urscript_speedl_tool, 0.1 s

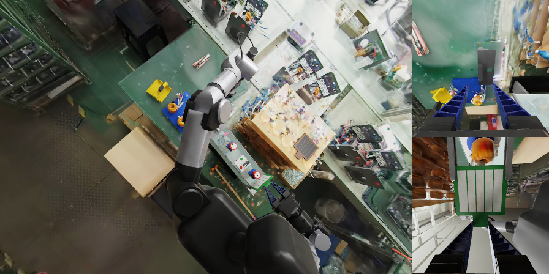R 418 736 -156, -61 24 76, -78 0 -62, 35. L 226 863 340, 0 100 -1, 63 0 -77, 58. Camera 1058, 15 98 10, 99 -16 0

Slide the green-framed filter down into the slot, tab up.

speedl(in_tool([0.024, 0.000, 0.005, 0.00, 0.00, 0.00]), a=5) # right
rq_move(200) # right
speedl(in_tool([0.000, 0.000, 0.000, 0.00, 0.00, 0.00]), a=5) # left
rq_move(112) # left
